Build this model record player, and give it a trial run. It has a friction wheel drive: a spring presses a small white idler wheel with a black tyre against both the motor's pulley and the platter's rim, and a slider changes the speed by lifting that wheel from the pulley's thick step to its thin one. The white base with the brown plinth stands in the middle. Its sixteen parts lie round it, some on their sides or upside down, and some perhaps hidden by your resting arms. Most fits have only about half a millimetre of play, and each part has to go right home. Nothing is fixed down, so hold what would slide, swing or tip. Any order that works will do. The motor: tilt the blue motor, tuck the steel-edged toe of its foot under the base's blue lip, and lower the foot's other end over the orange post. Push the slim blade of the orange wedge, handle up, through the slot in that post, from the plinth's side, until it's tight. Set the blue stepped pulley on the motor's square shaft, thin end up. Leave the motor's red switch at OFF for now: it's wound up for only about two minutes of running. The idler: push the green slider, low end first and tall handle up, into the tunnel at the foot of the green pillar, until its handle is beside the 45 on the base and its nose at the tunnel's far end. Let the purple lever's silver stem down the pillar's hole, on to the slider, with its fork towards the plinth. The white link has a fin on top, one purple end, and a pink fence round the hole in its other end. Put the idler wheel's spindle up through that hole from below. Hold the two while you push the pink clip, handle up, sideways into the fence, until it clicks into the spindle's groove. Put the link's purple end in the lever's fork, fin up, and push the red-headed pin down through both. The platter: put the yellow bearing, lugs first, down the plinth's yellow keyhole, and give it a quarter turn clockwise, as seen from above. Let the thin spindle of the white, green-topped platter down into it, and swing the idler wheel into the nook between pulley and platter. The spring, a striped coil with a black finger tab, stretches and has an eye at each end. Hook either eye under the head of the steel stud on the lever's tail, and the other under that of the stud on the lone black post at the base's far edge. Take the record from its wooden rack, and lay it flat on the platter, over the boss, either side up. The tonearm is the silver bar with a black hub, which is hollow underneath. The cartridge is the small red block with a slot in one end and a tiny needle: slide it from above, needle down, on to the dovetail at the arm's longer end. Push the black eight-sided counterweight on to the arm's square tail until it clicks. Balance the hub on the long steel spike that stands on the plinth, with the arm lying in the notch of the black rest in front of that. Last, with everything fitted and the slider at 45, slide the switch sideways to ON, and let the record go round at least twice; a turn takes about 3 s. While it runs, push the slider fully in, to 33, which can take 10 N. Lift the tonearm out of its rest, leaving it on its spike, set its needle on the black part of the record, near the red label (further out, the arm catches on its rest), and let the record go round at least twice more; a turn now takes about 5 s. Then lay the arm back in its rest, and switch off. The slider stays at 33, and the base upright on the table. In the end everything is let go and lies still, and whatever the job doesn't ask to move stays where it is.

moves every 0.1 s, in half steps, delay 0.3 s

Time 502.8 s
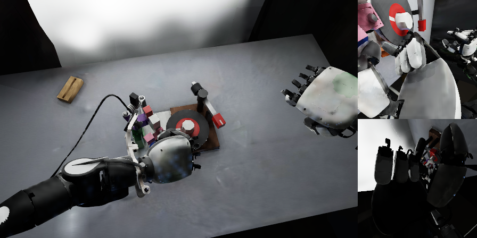C565 R569612309469595506567527431034 L496639294506600504599493515005

L493494491497496504500
L493496491497496504500
L493496491497496504500
L492498489497496504500
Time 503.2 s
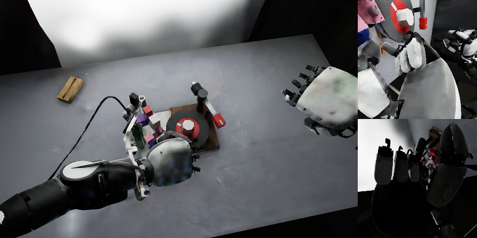C565 R569612309469595506567527431034 L495639292504600502599495516005

L493496493497498504500
L495502495498498502505
L498506502500498500505
L498512502
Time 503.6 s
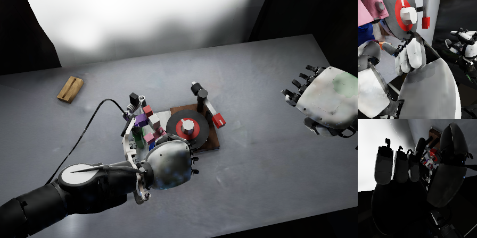C565 R569612309469595506567527431034 L494639290501600500598499518005

L498510500
L498512502498500502505
L500514502500500502505
L501514504
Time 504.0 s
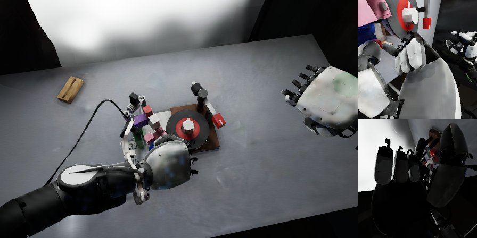C565 R569612309469595506567527431034 L493640290501600499598499519005

L501516504498500500506
L501516506498500500506
L501512506500500500505
L501512504500500500505
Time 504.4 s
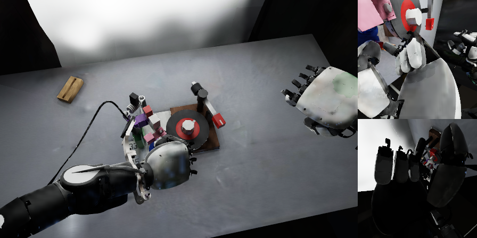C565 R569612309469595506567527431034 L493642291500600500598500519006

L501516504498500500505
L499512504
L497512504
L495514503
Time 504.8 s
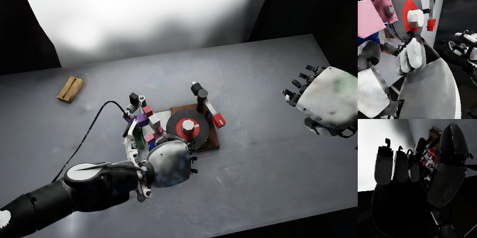C565 R569612309469595506567527431034 L493644292500600500598500518009

L491512503500498502496
L490512502
L490508498
L490508498
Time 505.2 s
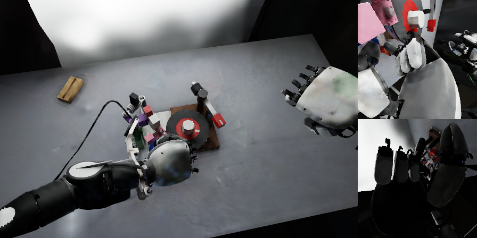C565 R569612309469595506567527431034 L494645293501600499598499518009

L490508498
L490508498
L492508499
L492506499
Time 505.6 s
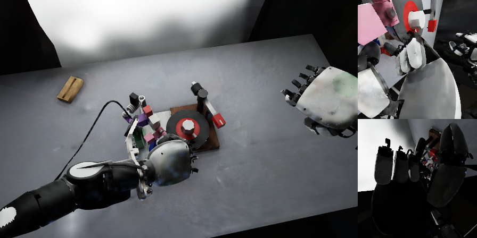C565 R569612309469595506567527431034 L494645293501600500598499518009

L492506499
L492506499
L494506499
L494506499
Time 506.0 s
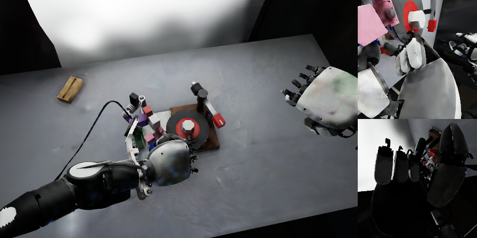C565 R569612309469595506567527431034 L494645293501600500598499518009

L492506497
L489504494
L485506494
L483506491
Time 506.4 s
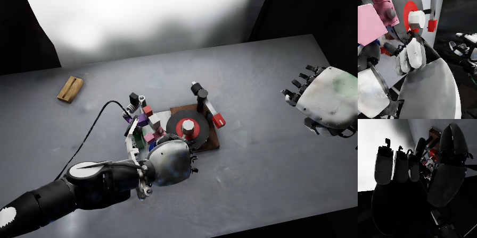C565 R569612309469595506567527431034 L494645293501600500598499518009

L483506491
L485506492
L487506492
L489506494
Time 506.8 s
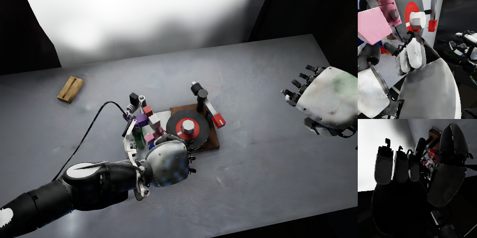C565 R569612309469595506567527431034 L493645293501600500598499518009

L491506495
L491506495
L491506495
L491506495
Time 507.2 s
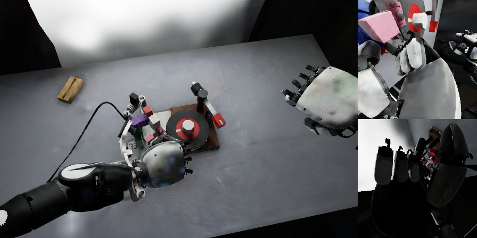C565 R569612309469595506567527431034 L490645292501600500598499518009

L491506495
L491506493
L491506495
L491506495
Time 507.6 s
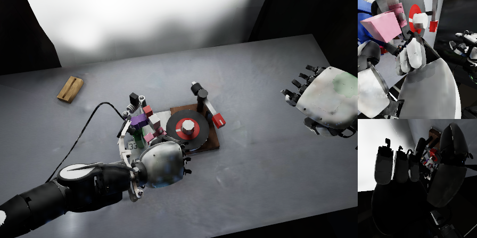C565 R569612309469595506567527431034 L490645292501600500598499518009

L491506495
L491506493
L491506493
L491506495
L491506495
L491506495
L491504493
L493504495
L495504495498498502507
L494502497498498500507
L495490495498498500505
L495478495
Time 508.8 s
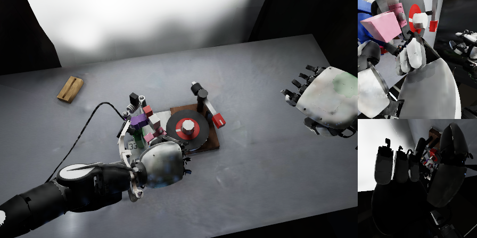C565 R569612309469595506567527431034 L490645292501600501598499517009

L490454497
L486434498500496498500
L472434486499488492507
L463446466496482483507
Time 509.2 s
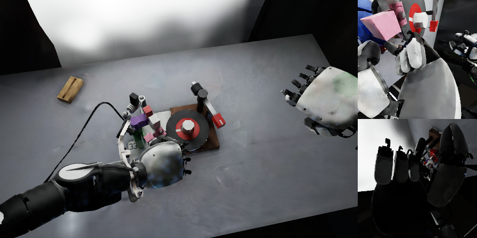C565 R569612309469595506567527431034 L489644291501600498598500518010

L468462461496486485506
L458470457494486487510
L452468458493484483509
L455468461494486485507
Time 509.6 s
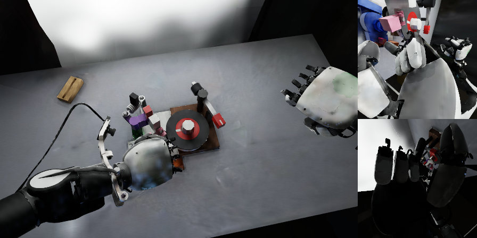C565 R569612309469595506567527431034 L483636287506600494596495529012

L446468470494482487510
L444464471493480483510
L447466476496484485508
L440466485496484485511
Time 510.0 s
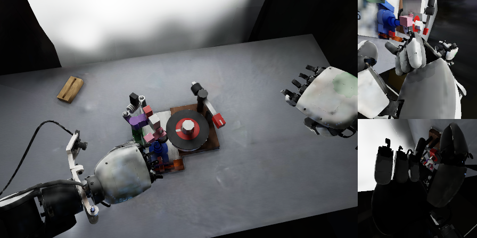C565 R569612309469595506567527431034 L473632279517598489591489541017

L437464488495482483510
L440466493496482485508
L433466500496482487511
L431466502494480485510
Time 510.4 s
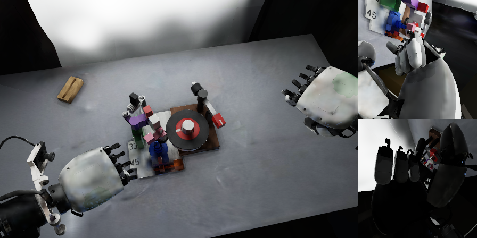C565 R569612309469595506567527431034 L464628275527595486584484551023

L436466506498482488508
L435468512496484487507
L437468517495482483506
L440470521498482488506
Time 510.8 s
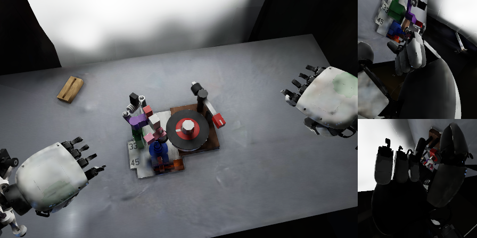C565 R569612309469595506567527431034 L450623273541590484572479566030

L438472523496484487505
L443474526494484485500
L445476530498484488500
L469484520501492492500
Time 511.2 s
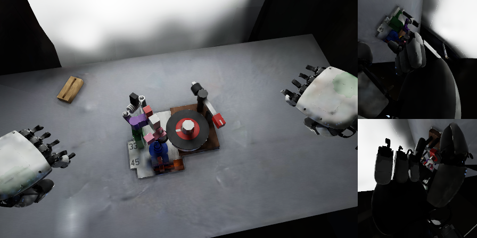C565 R569612309469595506567527431034 L439619275550585485562477575033

L481488515501496494500
L485488518499494492500
L485488520500494490500
L485488520501494492500
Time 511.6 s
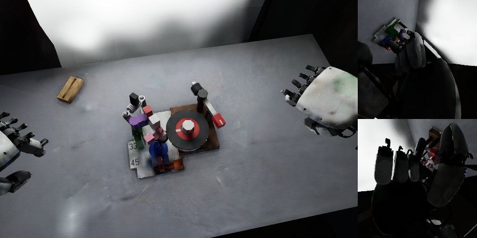C565 R569612309469595506567527431034 L428615279558581488551476583034

L489490517501496494500
L494490511501496494500
L496490514503496494500
L496490512503498494500
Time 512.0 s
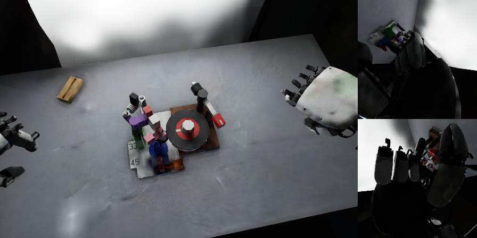C565 R569612309469595506567527431034 L424614282562578488546477586034

L496492512501498494500
L498492510
L503492507
L508494503
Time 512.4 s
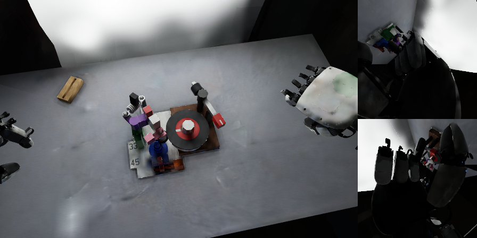C565 R569612309469595506567527431034 L421613283564576489542477588034

L510494503
L512494504505502497500
L510494503505502497500
L508496501
L506498501
hold
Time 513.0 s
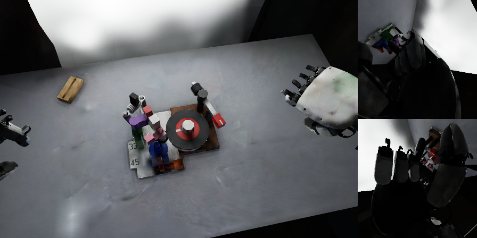C565 R569612309469595506567527431034 L420613284565576489541478588034

hold
hold
hold
hold
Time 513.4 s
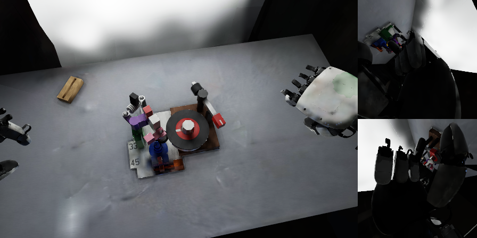C565 R569612309469595506567527431034 L421612284565575490541476588034

hold
hold
hold
hold
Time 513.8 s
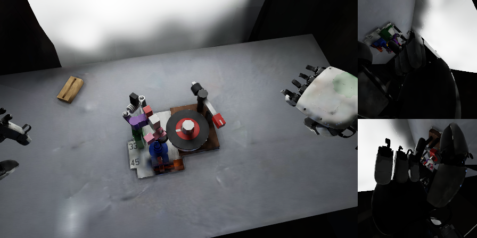C565 R569612309469595506567527431034 L421612284565575490541476588034

hold
hold
hold
hold
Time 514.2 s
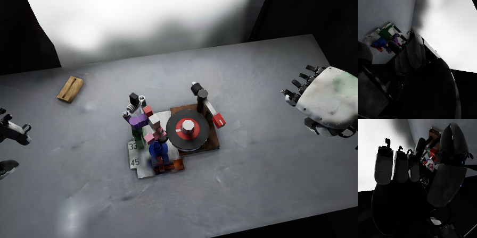C565 R569612309469595506567527431034 L421612284565575490541476588034

hold
hold
hold
hold
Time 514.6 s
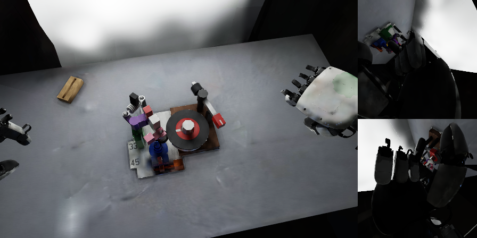C565 R569612309469595506567527431034 L421612284565575490541476588034

done
